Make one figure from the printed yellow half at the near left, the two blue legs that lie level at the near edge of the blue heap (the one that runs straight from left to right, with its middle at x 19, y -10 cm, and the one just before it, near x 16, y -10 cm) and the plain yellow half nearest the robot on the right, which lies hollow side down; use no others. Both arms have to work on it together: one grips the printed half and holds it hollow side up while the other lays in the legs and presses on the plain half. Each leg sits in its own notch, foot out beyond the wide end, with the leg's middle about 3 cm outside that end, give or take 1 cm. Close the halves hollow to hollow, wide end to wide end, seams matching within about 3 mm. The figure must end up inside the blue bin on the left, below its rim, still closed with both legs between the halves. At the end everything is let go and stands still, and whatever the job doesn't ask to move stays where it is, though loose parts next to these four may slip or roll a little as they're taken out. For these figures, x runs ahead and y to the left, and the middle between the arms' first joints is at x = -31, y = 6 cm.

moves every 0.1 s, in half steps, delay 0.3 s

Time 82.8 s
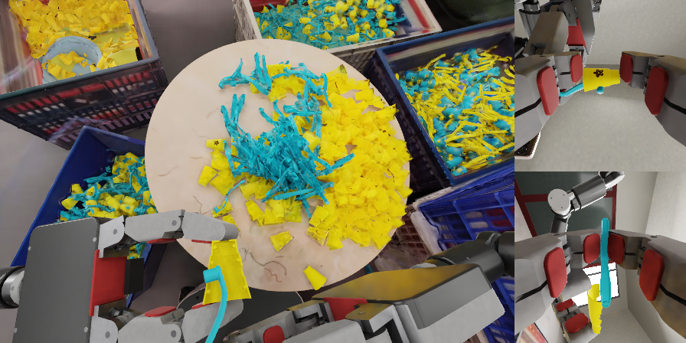C573 R492552226407472478524405520011e607577193 L497564246592461510489500599051e401571185

R498504498494498500500
R498504498494498500500
R500504500494498500500
R500504500494498501500
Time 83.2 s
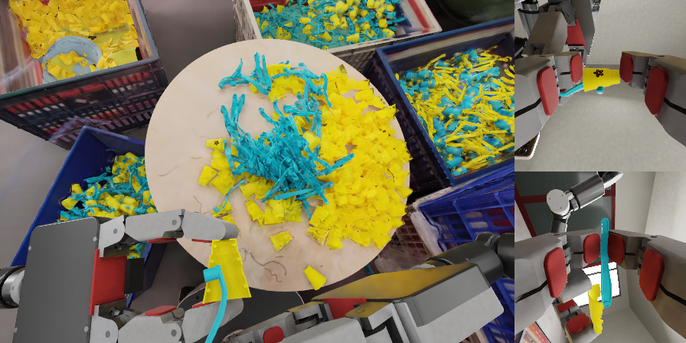C573 R492553226407471478524406523011e607577193 L497564246592462511488500599051e401571185

hold
hold
hold
hold
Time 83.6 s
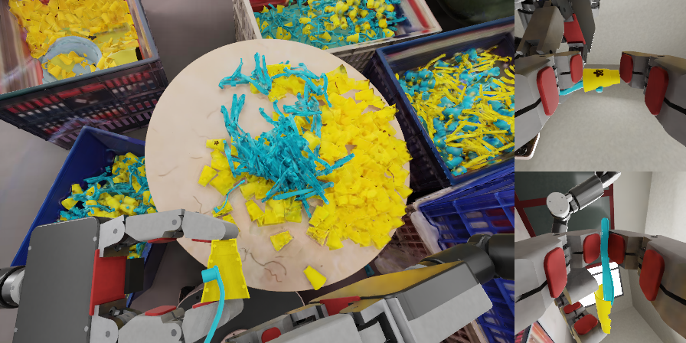C573 R492554226407470479524407526011e607577193 L497564246592462511488500599051e401571185

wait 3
R500500498500500500510
R500500498500500500510
R500500498500500500510
R500500498500500500510
hold
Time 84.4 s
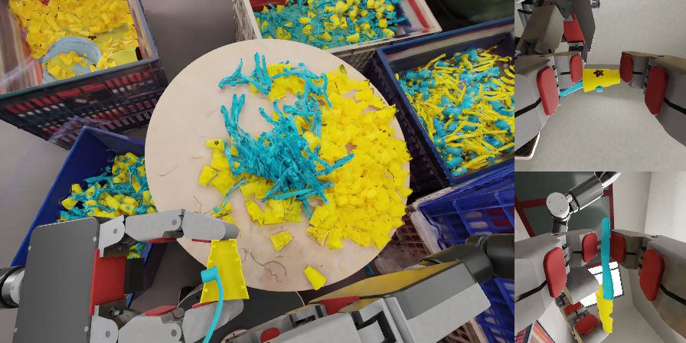C573 R492554226407470479524407527020e607577193 L497564246592461511488500599052e401571185

hold
hold
hold
hold
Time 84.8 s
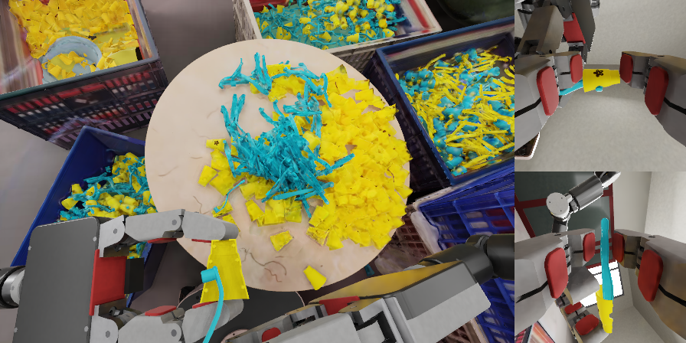C573 R492554226407470479524407527028e607577192 L497564246592461511488500599052e401571185

hold
R510502501
R520506504
R539514509500502498540
R555518515500502498540
R560536523509506491540
R562554527518512481539
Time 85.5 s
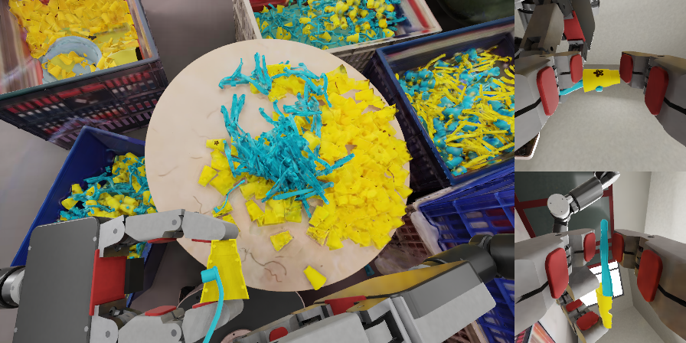C573 R496555226407471479523407527057e610577192 L497564246592461511488500599052e401571185

R561572533529518468518
R559588537538522459500
R559592537542520457500
R559592537540518455500
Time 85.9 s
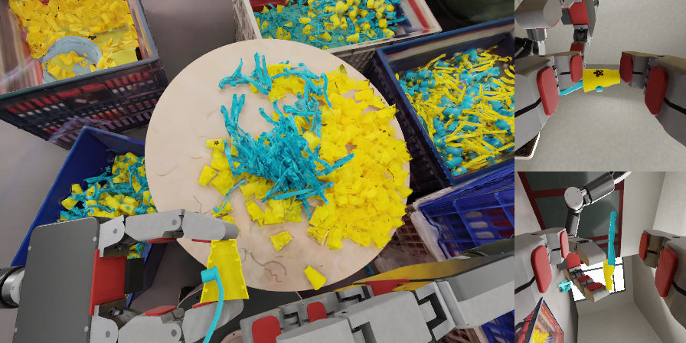C573 R509566232402487484512401512106e620576190 L497564246592461511488500599051e401571185

R559592539540514453500
R557592537540510451500
R557592539538506449500
R557590541538502449500
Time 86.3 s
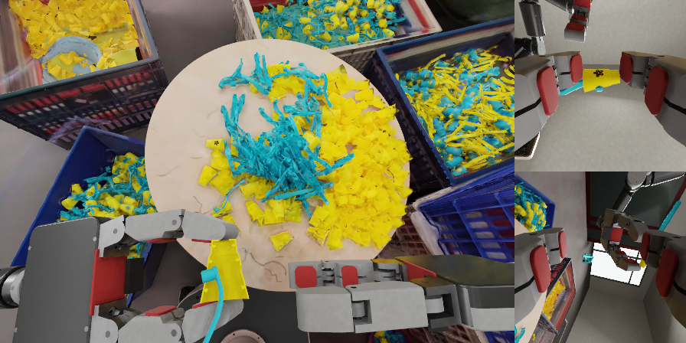C573 R522587241403524500477405482106e631575185 L497564246592461511488500599051e401571185

R550590548536502449500
R540592553534502449500
R500590572532504454500
R464588591530508458500
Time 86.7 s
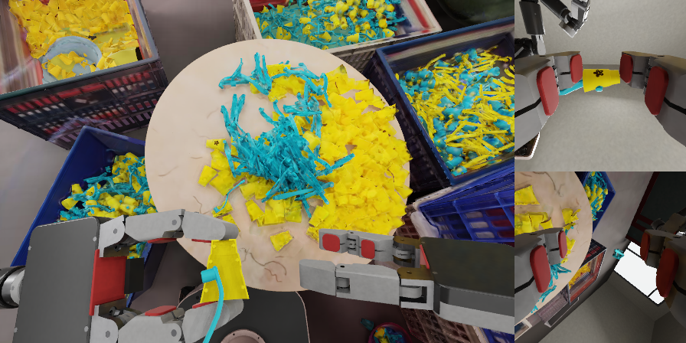C573 R535608251420558516441430459106e633575185 L497564246592461511488500599051e401571185

R448576572528510458500
R440562551527512460500
R445552540527510462500
R453548532523510462500
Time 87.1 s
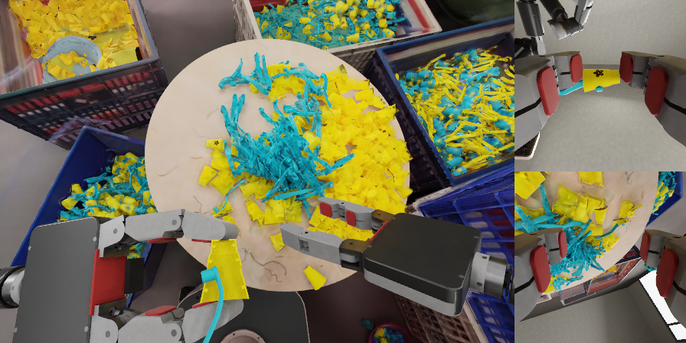C573 R532628268447576536419466452106e619578189 L497564246592461511488500599051e401571185

R466534525516508475500e400500476
R476520520509502485500e426498472
R488514505502502494500
R494502500
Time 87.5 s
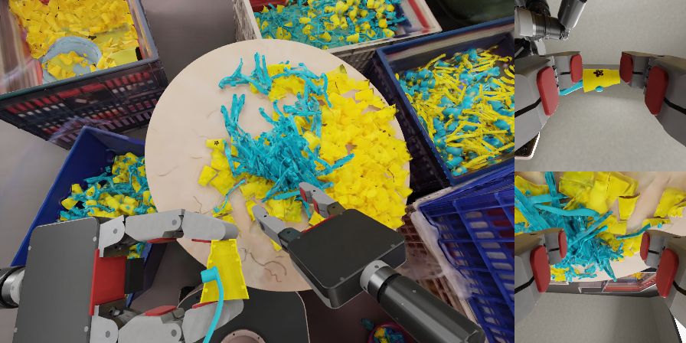C573 R523638277471579553410497456106e598580188 L497564246592461511488500599051e401571185

hold
hold
hold
R500508502
